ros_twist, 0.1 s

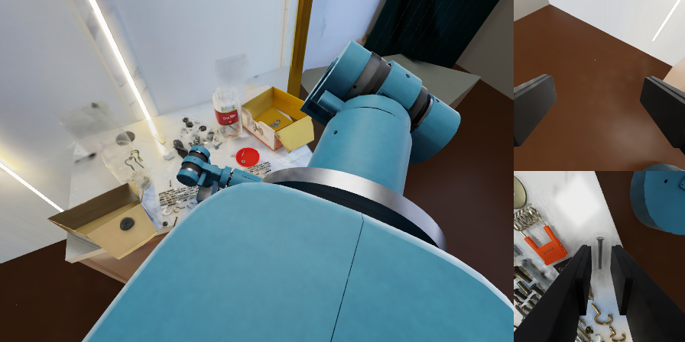R 368 -375 20, 1 0 -100, -37 93 -1, 16. L 527 426 45, 74 2 -67, 0 -100 -3, 72. Base. Head -63 54. Camera 27 -56 841, 26 -52 -81, -89 -45 0

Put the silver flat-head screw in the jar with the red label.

right_twist: {linear: {x: 0.000, y: 0.006, z: -0.023}, angular: {x: 0.00, y: -0.01, z: -0.04}}
right_gripper: {position: 0.015}
left_twist: {linear: {x: 0.000, y: 0.000, z: 0.000}, angular: {x: 0.00, y: 0.00, z: 0.00}}
left_gripper: {position: 0.072}
cmd_vel: {linear: {x: 0.000, y: 0.000}, angular: {z: 0.00}}
head: {pan: 0.00, tilt: 0.00}
